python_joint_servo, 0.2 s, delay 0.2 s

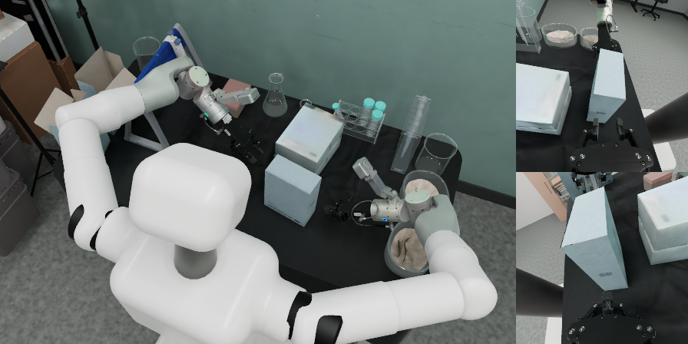R joints 81 53 -119 -74 74 -3 60, 412 -146 101, -5 85 -53, 94 -14 -31, 0. L joints -79 46 95 -70 -60 9 -72, 445 94 181, -17 -80 -57, -98 6 21, 31. Camera -250 -233 1255, 50 23 -83, 42 -91 0
right.servo_j([1.420, 0.928, -2.077, -1.296, 1.297, -0.055, 1.042])
right.gripper.move(0.000)
left.servo_j([-1.373, 0.795, 1.661, -1.223, -1.050, 0.165, -1.253])
left.gripper.move(0.031)

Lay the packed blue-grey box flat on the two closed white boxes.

left.servo_j([-1.333, 0.674, 1.770, -1.033, -1.120, 0.047, -1.322])
